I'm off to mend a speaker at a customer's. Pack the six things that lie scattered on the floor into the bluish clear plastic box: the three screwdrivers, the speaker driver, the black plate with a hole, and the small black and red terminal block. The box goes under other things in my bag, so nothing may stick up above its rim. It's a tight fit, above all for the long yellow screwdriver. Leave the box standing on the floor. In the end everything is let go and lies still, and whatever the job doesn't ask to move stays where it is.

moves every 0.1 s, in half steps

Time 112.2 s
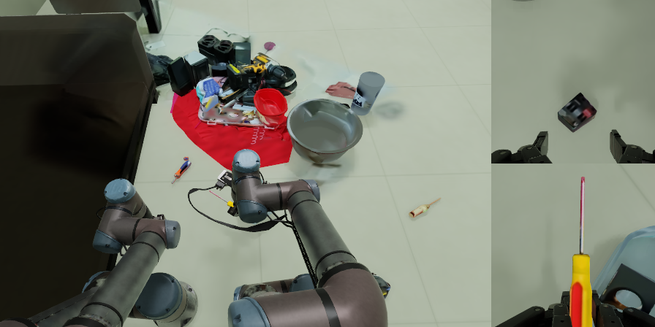C556 R490746364491600497560507580025 L406759348500600500401500486071

R544462548489608506490
R544464544489602506490
R543466540489596506490
R540468537491590506490
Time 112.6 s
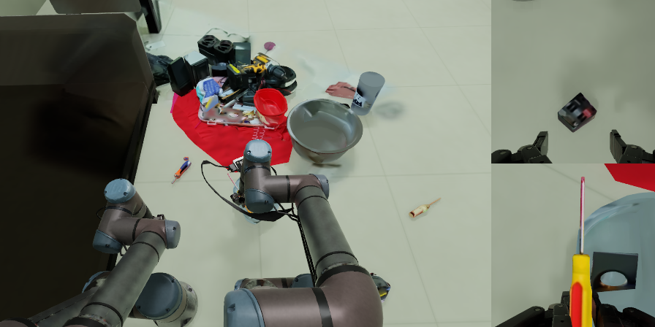C556 R495742369488599498585511551025 L406759348500600500401500486071

R537470533491582506490
R532474528493572506490
R527478523493560504490
R522482518495548503490
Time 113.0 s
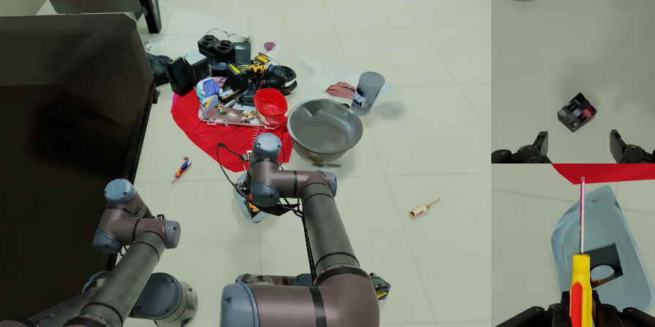C556 R500738373485599499597515517025 L406759348500600500401500486071

R517488513496534503490
R510492508498522502490
R505494505498512500490
R502496502498506500490
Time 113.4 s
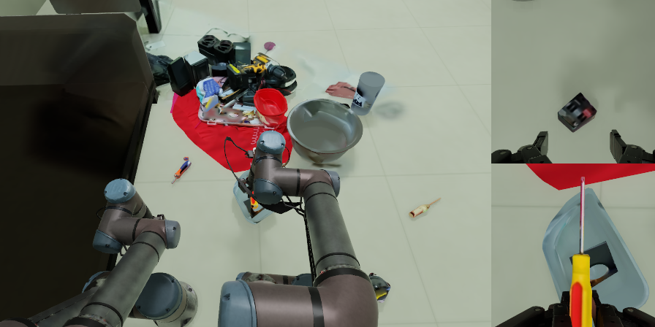C556 R501737374485599499599515506025 L406759348500600500401500486071

hold
hold
hold
hold
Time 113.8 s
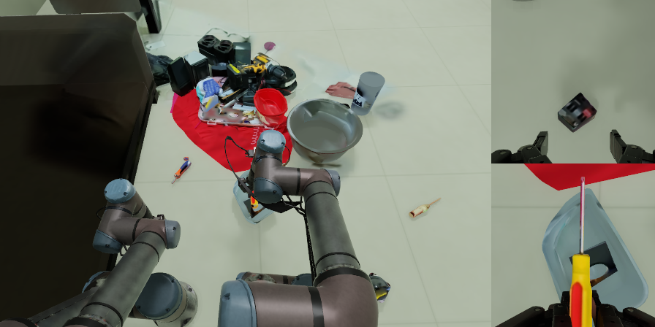C556 R502737374484599499599516506025 L406759348500600500401500486071

hold
R500514500
R500526500
R500536500
R500544498
R500548498
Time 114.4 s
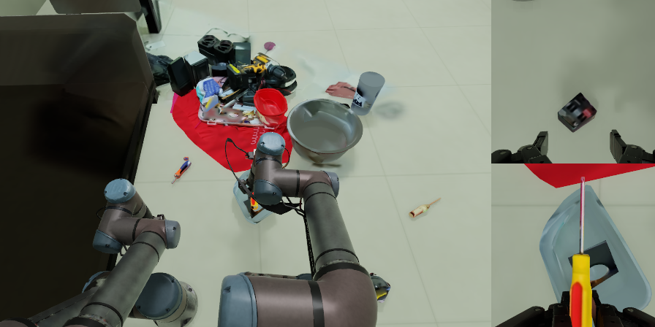C556 R502740374484599499599516505025 L406759348500600500401500486071

R500538498
R500540498
R500540498
R500544498
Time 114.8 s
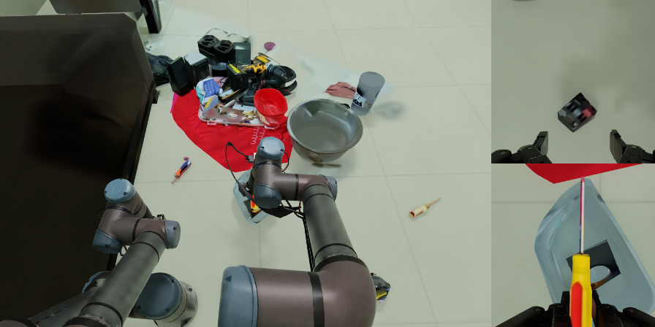C556 R502745374484599499599516505025 L406759348500600500401500486071

R500548498
R500550500502498500490
R500540500
R500538500
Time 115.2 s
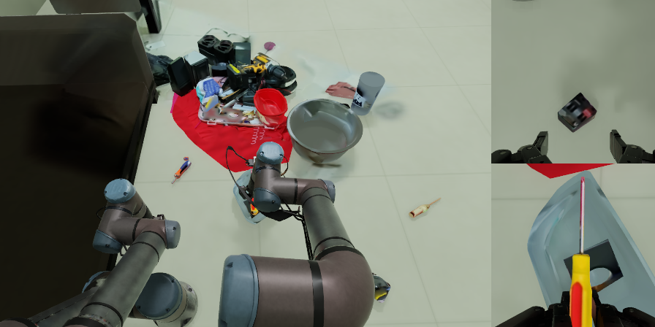C556 R502750374485599499599516506025 L406759348500600500401500486071

R500538498
R500538498
R500538498
R498536498
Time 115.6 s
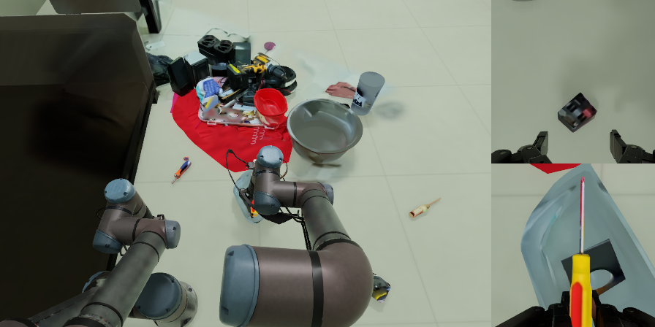C556 R502755374485599499599515506025 L406759348500600500401500486071

R498534498
R498528500
R500526498
R500524498
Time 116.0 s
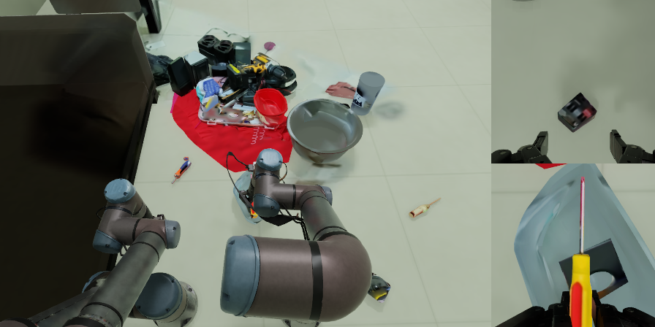C556 R502758374485599499599515506025 L406759348500600500401500486071

R500522498
R500522498
R500520500
R500518500
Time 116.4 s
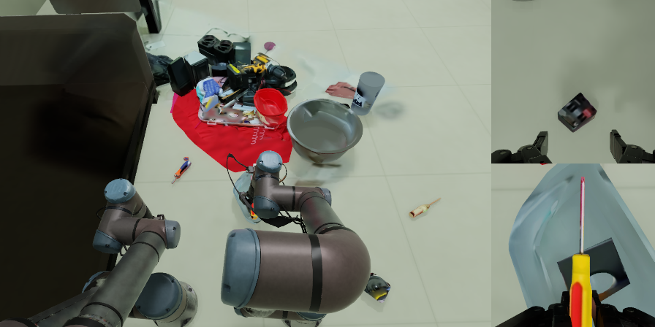C556 R502761374485599499599515506025 L406759348500600500401500486071

R500516500
R500514500
R500514498
R500512498
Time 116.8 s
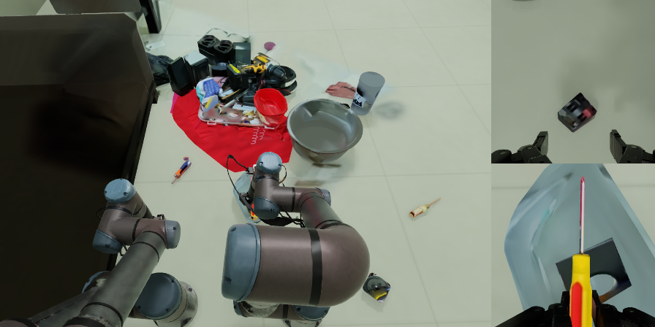C556 R502763374485599499599515506025 L406759348500600500401500486071

R500512498
R500510498
R500510500
R500510500
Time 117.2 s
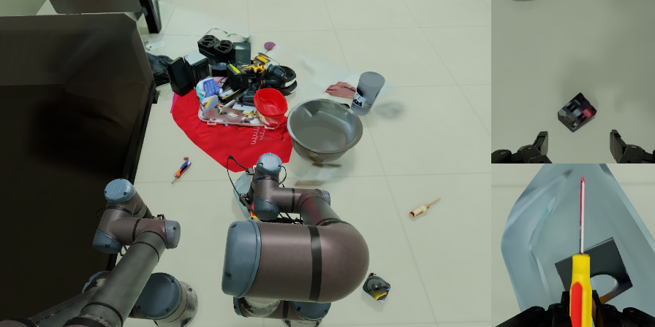C556 R502764374485599499599515506025 L406759348500600500401500486071

R500510500
R500510498
R500510498
R500508498
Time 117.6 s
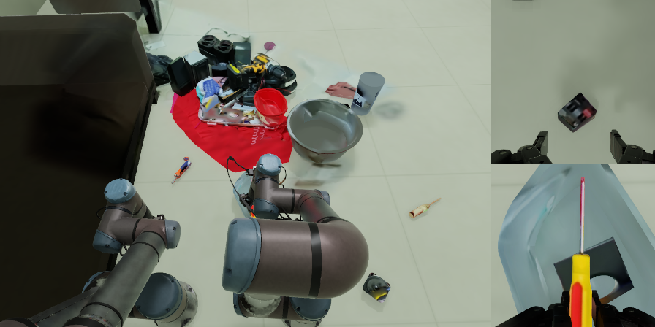C556 R502765374485599499599515506025 L406759348500600500401500486071

R500508498
R500508500
R500506500
R500506500
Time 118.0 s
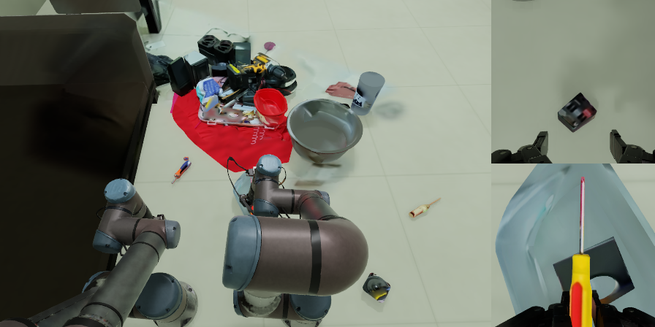C556 R502766374485599499599515506025 L406759348500600500401500486071

hold
hold
hold
hold
hold
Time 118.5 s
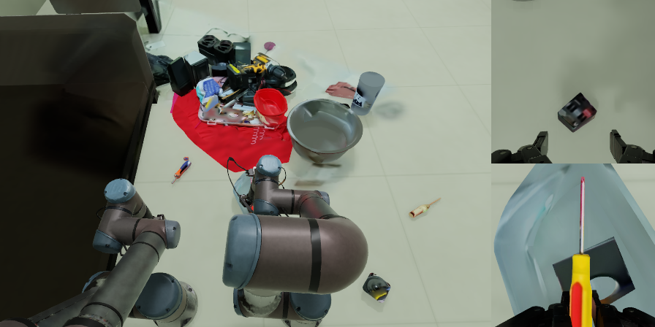C556 R502766374485599499599515506025 L406759348500600500401500486071

R500500498500500500514
R500498498500500500507
R498498500500500500507
R498498500500500500507
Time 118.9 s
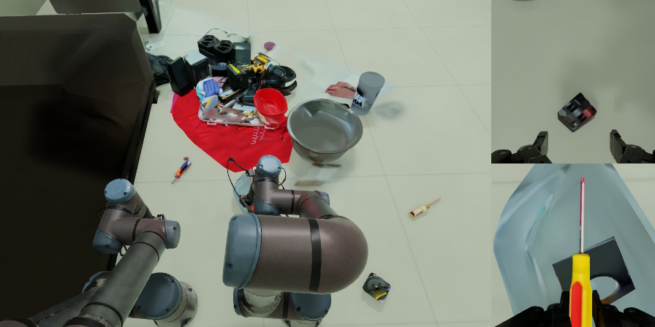C556 R502766374485599499599515506027 L406759348500600500401500486071

R498486500500500500505
R498474500
R500462500
R500454500
